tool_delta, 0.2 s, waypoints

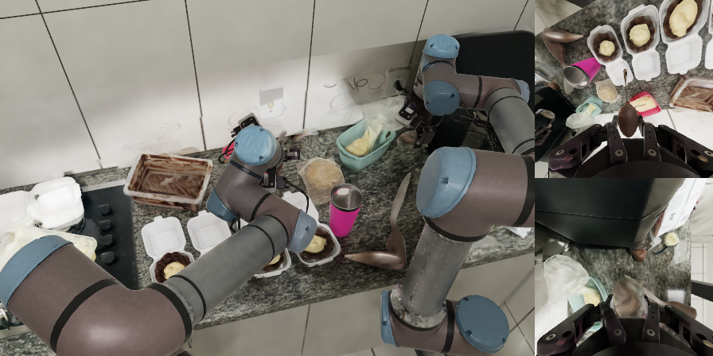R 408 1005 951, 0 100 0, 23 0 -97, 60. L 21 932 810, 15 79 59, -99 13 7, 43. Camera 1214, 0 78 63, 100 0 0

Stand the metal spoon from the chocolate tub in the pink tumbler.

R500500500500500500460 L515388476530482539459
